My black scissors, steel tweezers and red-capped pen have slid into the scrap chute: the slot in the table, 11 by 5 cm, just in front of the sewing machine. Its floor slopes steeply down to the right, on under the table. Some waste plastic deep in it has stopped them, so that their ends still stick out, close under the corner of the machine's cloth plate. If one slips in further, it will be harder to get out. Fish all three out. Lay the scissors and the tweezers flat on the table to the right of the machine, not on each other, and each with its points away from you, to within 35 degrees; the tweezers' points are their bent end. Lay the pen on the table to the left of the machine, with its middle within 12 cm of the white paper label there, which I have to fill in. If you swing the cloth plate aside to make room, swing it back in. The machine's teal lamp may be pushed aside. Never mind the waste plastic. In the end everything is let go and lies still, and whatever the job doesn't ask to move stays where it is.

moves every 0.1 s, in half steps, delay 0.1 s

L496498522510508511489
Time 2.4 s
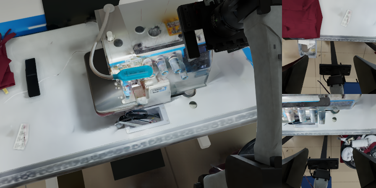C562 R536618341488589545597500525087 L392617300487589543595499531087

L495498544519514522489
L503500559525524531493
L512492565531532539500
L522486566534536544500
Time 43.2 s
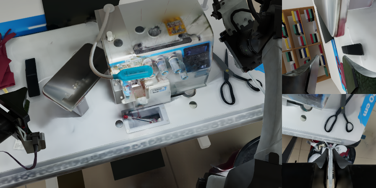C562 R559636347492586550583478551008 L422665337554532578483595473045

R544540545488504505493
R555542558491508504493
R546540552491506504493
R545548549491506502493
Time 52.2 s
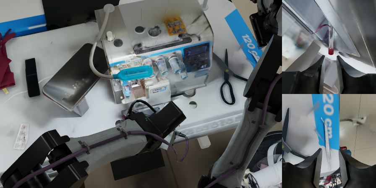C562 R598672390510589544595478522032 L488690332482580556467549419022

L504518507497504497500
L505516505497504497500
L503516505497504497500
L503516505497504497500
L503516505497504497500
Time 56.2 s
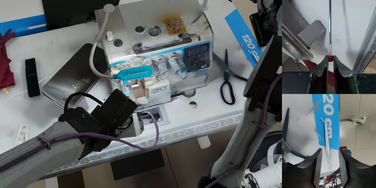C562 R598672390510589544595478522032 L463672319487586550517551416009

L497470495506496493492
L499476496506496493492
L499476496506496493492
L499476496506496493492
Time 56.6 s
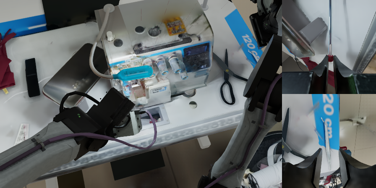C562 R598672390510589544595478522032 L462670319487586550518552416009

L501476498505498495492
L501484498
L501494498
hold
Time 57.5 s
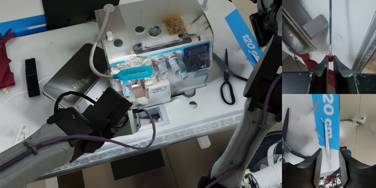C562 R598672390510589544595478522032 L461668318488585551521553418009

L464518457497472472492
L453518452498466467493
L461514461500468469492
L464516464502470469492
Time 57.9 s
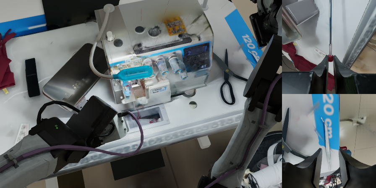C562 R598672390510589544595478522032 L453670310489587547536548420009

L464520464500470469492
L460522463499472473493
L458520464502470469493
L458520464504468468493
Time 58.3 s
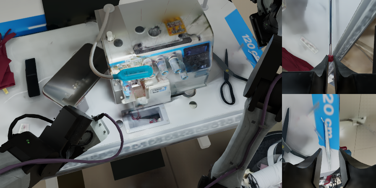C562 R598672390510589544595478522032 L443673301491589545555542428009

L473518476503476474493
L479516486505474472493
L479518492506472469493
L472520497510466463493
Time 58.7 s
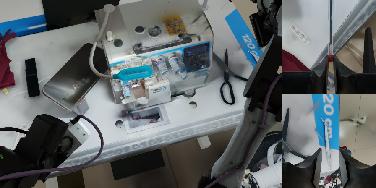C562 R598672390510589544595478522032 L436675296494589544569536437009

L475514508515464460492
L490508530519464458492
L497508545519464458493
L500514556519464458492
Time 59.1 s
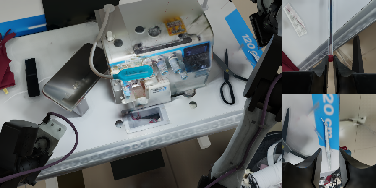C562 R598672390510589544595478522032 L429678294497588547585527455009

L502518565519464458493
L503522573519464458492
L504522580519464458493
L498512593524468463492
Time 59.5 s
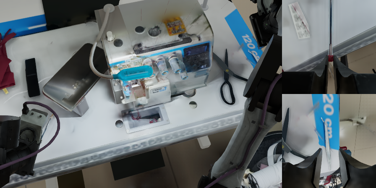C562 R598672390510589544595478522032 L425682301501585552597511480009

L494502600526474472492
L498496586524484479492
L504504557516494488492
L505508536513500491492
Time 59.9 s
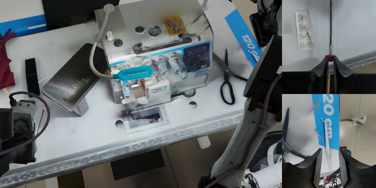C562 R598672390510589544595478522032 L423685308502583556600503492009

L505516522508502494492
L503526511503502495493
L503530503499502496493
L504522507
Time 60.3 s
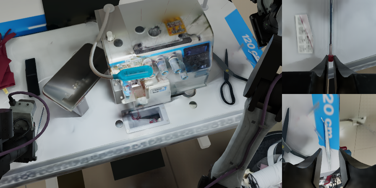C562 R598672390510589544595478522032 L423687308502582557600502493009

L504518509
L505518512501502496492
L504522509
L504524507499502496492
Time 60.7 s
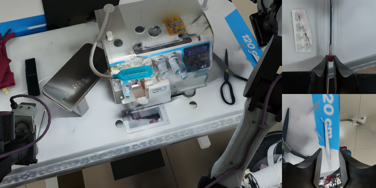C562 R598672390510589544595478522032 L423689307502584555600502493009

L504522507
L505516512
L505512514
L504508516503502495492
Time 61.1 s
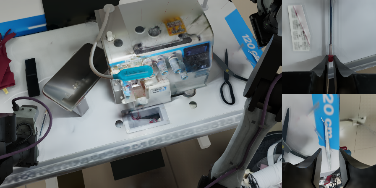C562 R598672390510589544595478522032 L423691306502584554600502493009

L504508516503502495492
L505508514
L505508514
L505506514
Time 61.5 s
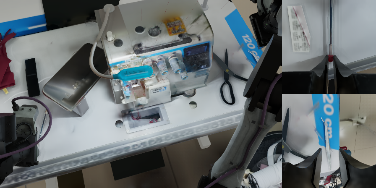C562 R598672390510589544595478522032 L423692307503584554600501493009

L504502509
L502500507
hold
hold
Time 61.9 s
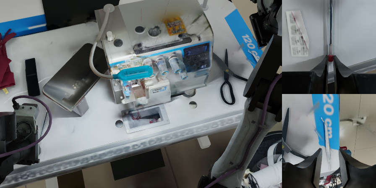C562 R598672390510589544595478522032 L424692308505583555600500492009

hold
hold
L499500498499500502514
L499502498499500502514
L499502498499500502512
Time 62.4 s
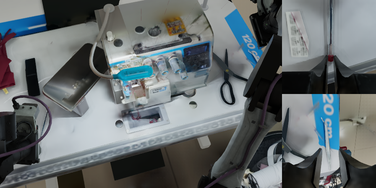C562 R598672390510589544595478522033 L424692308505583555600499492021

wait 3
L499486510504500501500
L500470523510500501500
L499460502502500501500
L499450481496500501500
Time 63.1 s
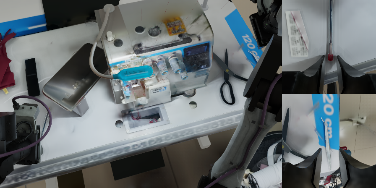C562 R598672390510589544595478522033 L424692308505583555600499492022

L506430502504514499479
L511418528516530496479
L511424551520542493491
L511434561521552489500
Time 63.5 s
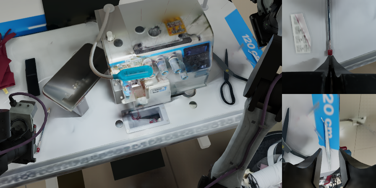C562 R598672390510589544595478522033 L424685309508582557599499486000

L508438572524556488500
L504444578524560486500
L501450581527562484500
L498446584529564483500
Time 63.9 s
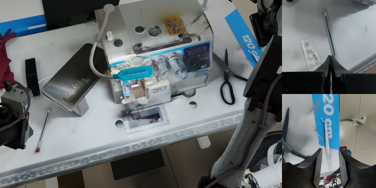C562 R598672390510589544595478522033 L422679319525575561594496466000

L498446584532564481500
L501448581532564480500
L506454572532564480500
L511458567531562477500
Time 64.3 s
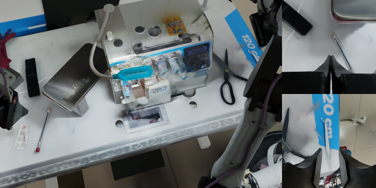C562 R598672390510589544595478522033 L417674333546564561582497443000

L519462561531560475500
L524464556532560473500
L543468549530558473500
L557472542530556473500
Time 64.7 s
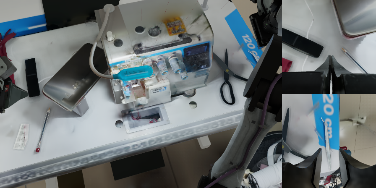C562 R598672390510589544595478522033 L417671347568550554561502421000

L560482541521546476500
L555490543513536481500
L568482530516526486500
L581472513521520489500
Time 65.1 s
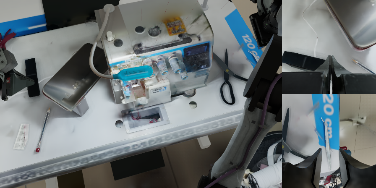C562 R598672390510589544595478522033 L420672355577541548549508413000

L587460490533512494500
L584444479542506497500
L579418473552502499500
L575404481557500503500
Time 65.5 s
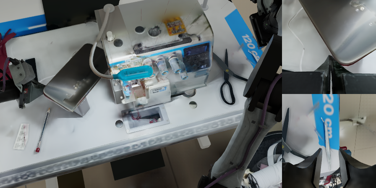C562 R598672390510589544595478522033 L432676350580537547545514412000

L564416492545502502500
L571428488539500500500
L577438483537498500500
L568448477529498499500
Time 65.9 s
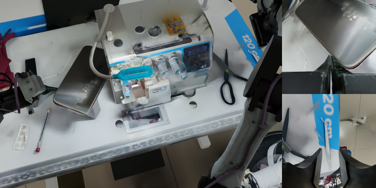C562 R598672390510589544595478522033 L440670345578530555547532417000

L576450477527500499500
L577454481527500499500
L571456483527500501500
L577470481519502499500
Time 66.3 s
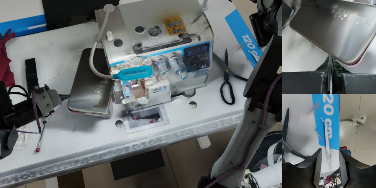C562 R598672390510589544595478522033 L450670340577527558547539421000

L575484483513502499500
L564490484510502501500
L569488489510504501500
L570486494511504499500
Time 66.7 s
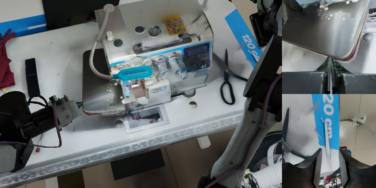C562 R598672390510589544595478522033 L460672336577527558544543421000

L580484494509510498500
L587482492509516496500
L555482494507512496500
L525476500507506496500
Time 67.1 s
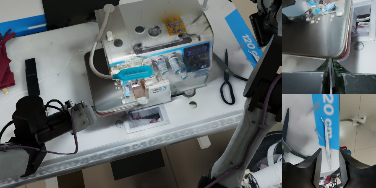C562 R598672390510589544595478522033 L469674333578528556541544420000

L508472479503514495500
L495476455499522496500
L478474434491524496530
L460468423485520496530
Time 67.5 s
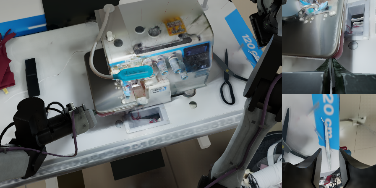C562 R598672390510589544595478522033 L469674330581529552538542418004

L455468418481520495522
L475482431482518497500
L465470437486512496500
L448452439491506496500
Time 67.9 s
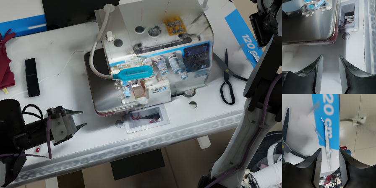C562 R598672390510589544595478522033 L461669322583530547535538414030

L430418469507496496500
L435400497523492498500
L470432503517498498500
L493454502511504499500
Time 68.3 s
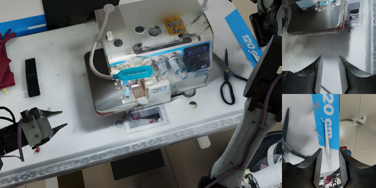C562 R598672390510589544595478522033 L448659320579527555542542420030

L506466500506506500500
L506466500506506500500
L506464502506506500500
L506462502509506498500
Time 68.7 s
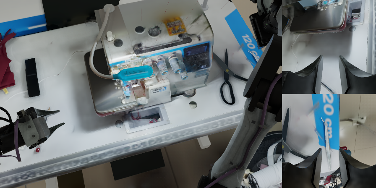C562 R598672390510589544595478522033 L448659320579527555541542419030

L506466502507506498500
L505482497504504499500
L502494499
hold
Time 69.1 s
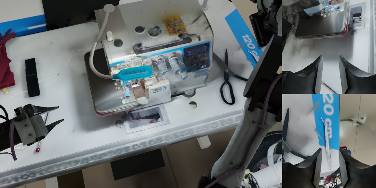C562 R598672390510589544595478522033 L449655320580525554540545420030

hold
hold
hold
hold
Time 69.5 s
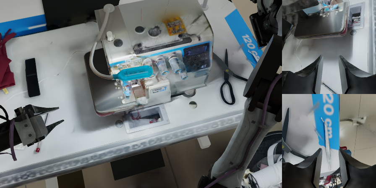C562 R598672390510589544595478522033 L449655320581525553540544419030

hold
hold
hold
hold
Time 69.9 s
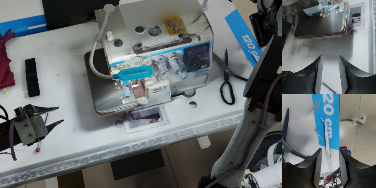C562 R598672390510589544595478522033 L449655320581525554540544420030

hold
hold
hold
hold
